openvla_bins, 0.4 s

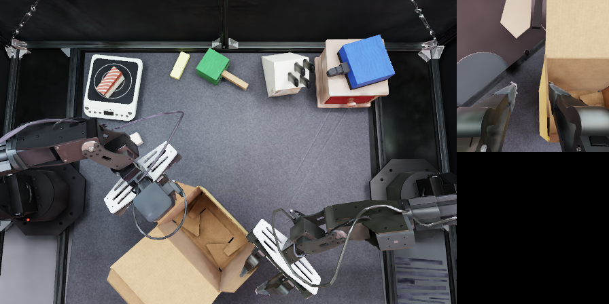R 46 253 613, -54 62 56, -71 -70 10, 36. L -113 93 630, 40 53 75, 71 -69 11, 0. Camera 857, 0 -14 -99

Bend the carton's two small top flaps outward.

141 126 105 128 129 128 171 127 121 87 128 128 128 0
